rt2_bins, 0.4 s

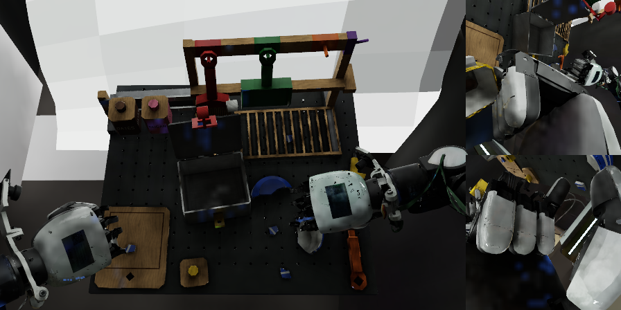R 378 -158 65, -51 13 -85, 8 -98 -20, 26, tips 51 105 74, 54 54 78, 28 80 14, 41 79 -2, 54 79 -14. L 340 235 151, 0 1 -100, 42 -91 -1, 46, tips 38 -110 75, 38 -37 78, 23 -73 15, 37 -72 0, 53 -72 -12. Camera 147 -12 851, 43 0 -90, -4 -100 -2

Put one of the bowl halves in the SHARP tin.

0 127 126 126 128 128 128 171 128 128 128 128 128 128 128 128 128 128 128 128 128 128 128 128 128 128 128 128 128 255 128 128 128 128 128 128 128 128 128 128 128 128 128 128 128
